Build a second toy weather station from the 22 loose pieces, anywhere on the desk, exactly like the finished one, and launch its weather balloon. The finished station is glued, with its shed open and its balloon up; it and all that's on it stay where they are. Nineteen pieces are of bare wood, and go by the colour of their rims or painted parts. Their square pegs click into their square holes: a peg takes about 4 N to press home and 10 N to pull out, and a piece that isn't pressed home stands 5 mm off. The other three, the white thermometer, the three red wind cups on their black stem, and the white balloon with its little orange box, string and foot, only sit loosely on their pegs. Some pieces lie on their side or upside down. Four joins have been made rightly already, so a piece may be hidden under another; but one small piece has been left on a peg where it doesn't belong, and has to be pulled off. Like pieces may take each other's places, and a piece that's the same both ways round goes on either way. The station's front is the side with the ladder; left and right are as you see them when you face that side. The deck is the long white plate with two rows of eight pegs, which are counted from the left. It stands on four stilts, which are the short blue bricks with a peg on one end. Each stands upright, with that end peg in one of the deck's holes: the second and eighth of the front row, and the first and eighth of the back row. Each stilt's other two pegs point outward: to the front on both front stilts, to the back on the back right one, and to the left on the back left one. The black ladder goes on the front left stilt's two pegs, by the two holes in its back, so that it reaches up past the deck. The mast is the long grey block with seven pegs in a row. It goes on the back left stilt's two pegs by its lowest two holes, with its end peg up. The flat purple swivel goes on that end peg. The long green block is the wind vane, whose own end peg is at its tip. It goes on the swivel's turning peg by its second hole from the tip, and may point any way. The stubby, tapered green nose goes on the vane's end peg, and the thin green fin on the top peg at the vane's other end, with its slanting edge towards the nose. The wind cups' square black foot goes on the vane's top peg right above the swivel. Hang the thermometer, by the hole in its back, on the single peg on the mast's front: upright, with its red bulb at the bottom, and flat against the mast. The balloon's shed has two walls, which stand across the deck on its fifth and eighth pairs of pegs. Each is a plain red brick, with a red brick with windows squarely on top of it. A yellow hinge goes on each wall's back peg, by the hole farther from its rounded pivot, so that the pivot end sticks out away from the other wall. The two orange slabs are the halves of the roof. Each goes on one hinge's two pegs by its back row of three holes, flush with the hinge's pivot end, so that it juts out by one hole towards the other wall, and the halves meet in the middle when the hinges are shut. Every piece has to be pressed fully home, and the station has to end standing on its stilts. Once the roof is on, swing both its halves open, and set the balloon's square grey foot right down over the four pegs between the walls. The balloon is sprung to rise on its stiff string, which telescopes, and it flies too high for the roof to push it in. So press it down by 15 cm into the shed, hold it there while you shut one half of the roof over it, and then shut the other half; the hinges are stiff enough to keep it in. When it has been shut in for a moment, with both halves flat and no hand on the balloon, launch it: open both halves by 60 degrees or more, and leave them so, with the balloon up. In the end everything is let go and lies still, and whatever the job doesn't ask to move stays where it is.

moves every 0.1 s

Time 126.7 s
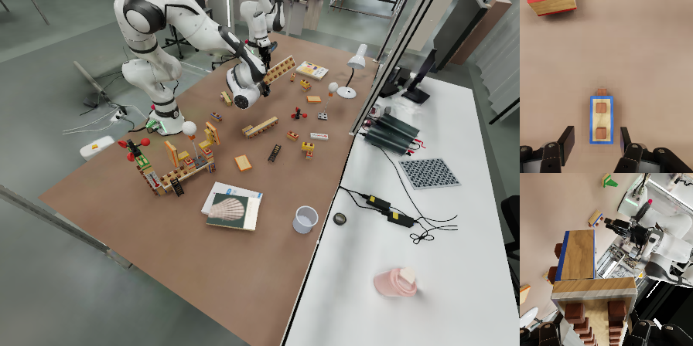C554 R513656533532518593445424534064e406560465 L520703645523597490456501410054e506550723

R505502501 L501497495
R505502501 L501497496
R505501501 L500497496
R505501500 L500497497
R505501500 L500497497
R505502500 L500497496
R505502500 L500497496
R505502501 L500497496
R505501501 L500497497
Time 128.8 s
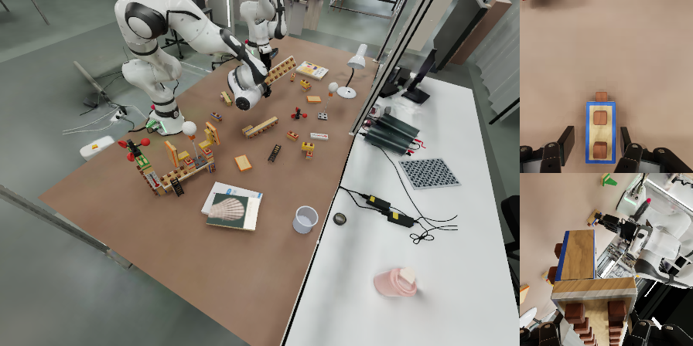C554 R514657533532516593445423532064e407561462 L522713644521597491457501410054e505552706

L507505491
L506502492
L505500493
L505499493498500498460
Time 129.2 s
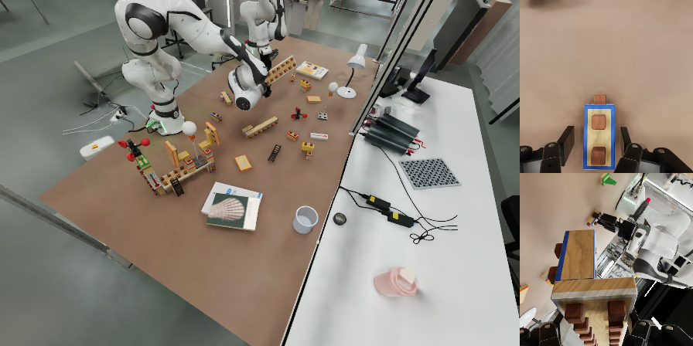C554 R515657533532516593445423532064e408562461 L523714644521597491457501410054e505553703

L505499493498500498460
L504499493498500498460
L504499493499501499463
L504499494499501499468
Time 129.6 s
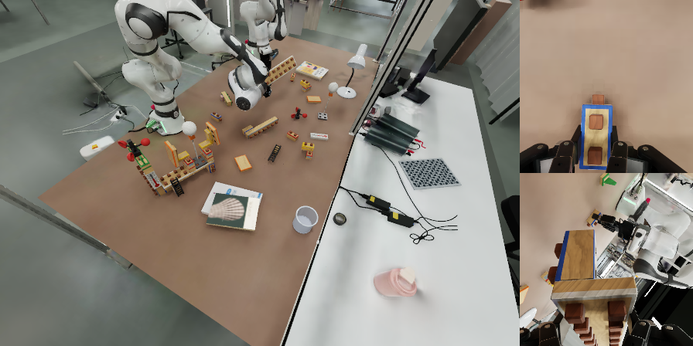C554 R515657533532516593445423532064e408562461 L523714644521597490457501410032e505553703

L504499494499501499468
L504499494499501499468
L504499494
L504499494
L504499494
L504499494
L504495494
L503491496
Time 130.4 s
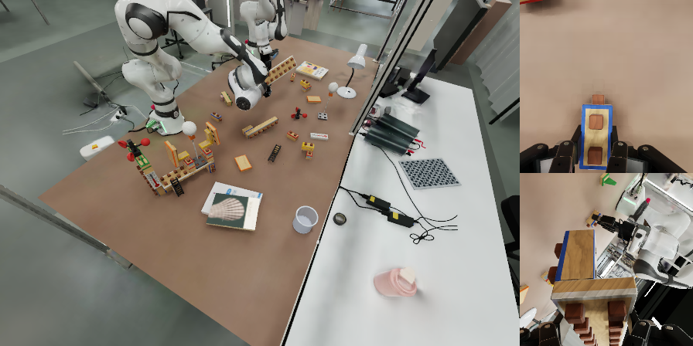C554 R515657533531516593445423532064e408562461 L523714642522597490457500410032e505553703

L502485498
L501479500
L500473501
L498469503
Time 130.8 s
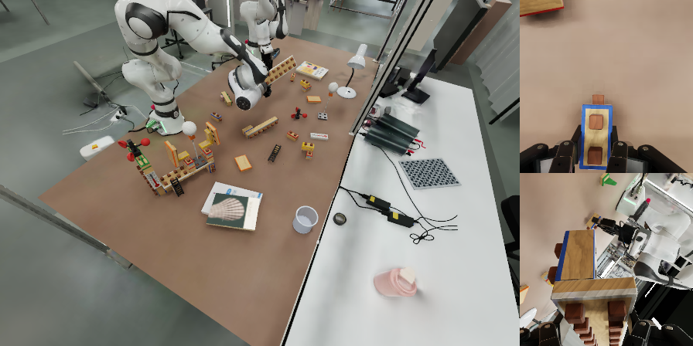C554 R515657533531517593445423532064e408562462 L526711640522597490456500410032e506552706

L495471506
L491475509
L489483511
L488488511
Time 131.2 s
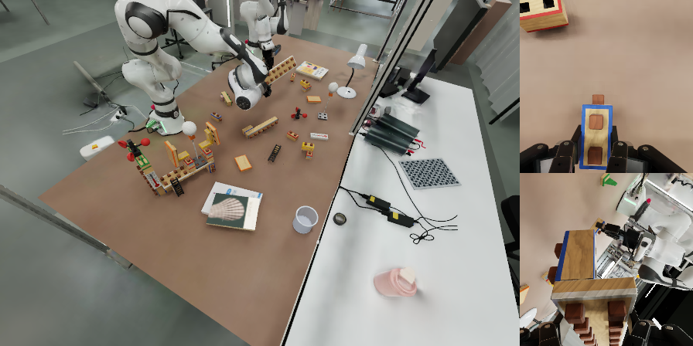C554 R515657533531517593445423533064e407561462 L527705639523597488456500410032e506551714

L488492511
L489494510
L489495509
L489494509
L489494508
L490494508
L490494508
L490494508
L490494508
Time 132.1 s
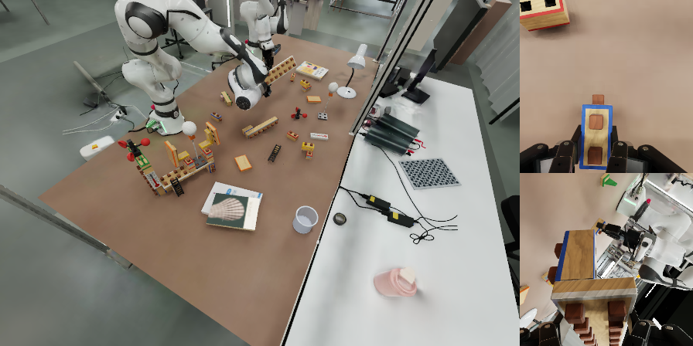C554 R514657533531517593446423532064e407561462 L526705640523597489456500410032e506551715

L490494508
L490494507
L493494504
L496495502
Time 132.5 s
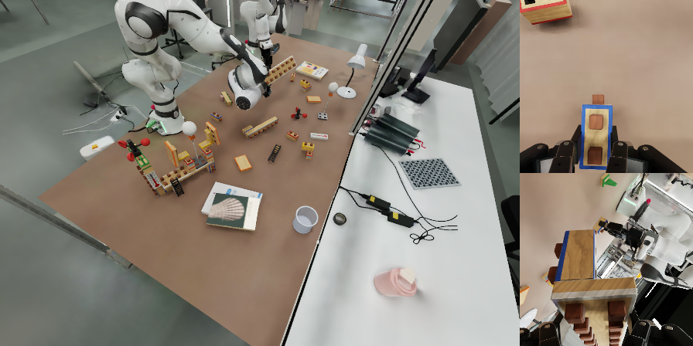C554 R514657533531517593446423532064e407561462 L524705642522597490456501410032e506551718

L499497500
L500498500
hold
hold
R501492510 L496493489498503497490
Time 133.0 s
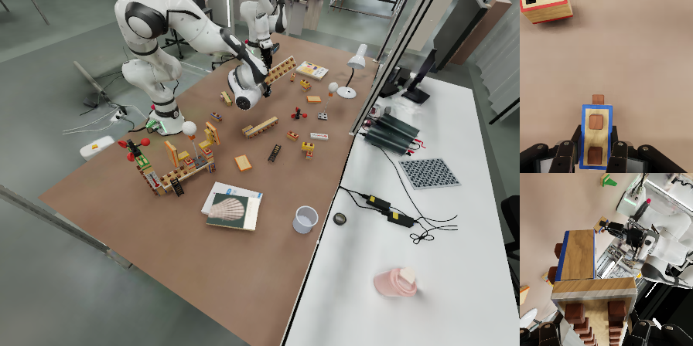C554 R514657533531517593446423532064e407561462 L524704642522597489456500410032e506550719

R502485521 L492486478496506494490
R504475539 L486477460494512489490
R505468552 L484469445491516484490
R506478565 L482463432490518480490
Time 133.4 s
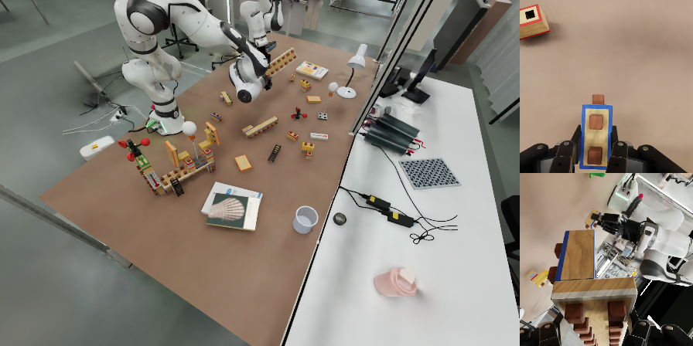C554 R515649544531514594445422530064e407560467 L519698634529594482445501417032e504550720

R506491573497501501490 L479460424489519478490
R507508569497501501490 L477459421490520476490
R509517561 L476460419490520476490
R513518546 L476464419492520475490
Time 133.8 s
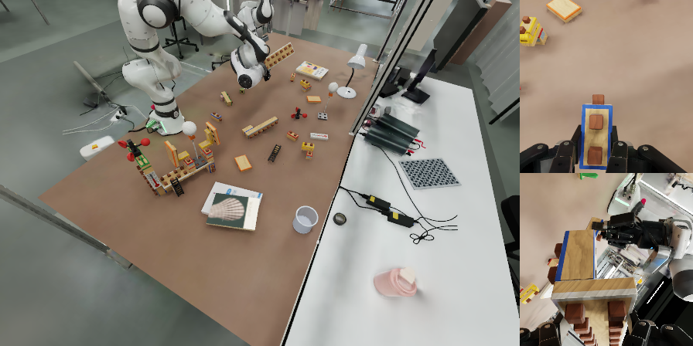C554 R513651565529521593446423534064e409559474 L512683614545583466430509430032e500550719

R516518534503502498490 L475469418493519475490
R517513519505503498490 L475474419494517475490
R517509509505503499490 L473479419495516475490
R516505503505503499490 L477484426497514478490
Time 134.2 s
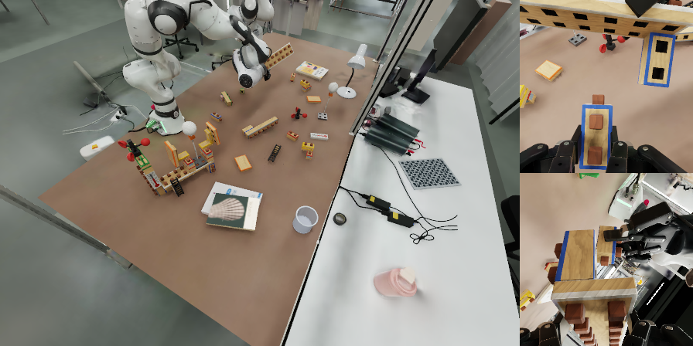C554 R514655571530520593445423534064e415562473 L506670595557567453423524441032e496551712

R514502502504503499490 L481488432498512482490
R512501503503502499490 L490492442499509488490
R511501504502502499490 L498494449500506492490
R510501504 L502499462500504495490
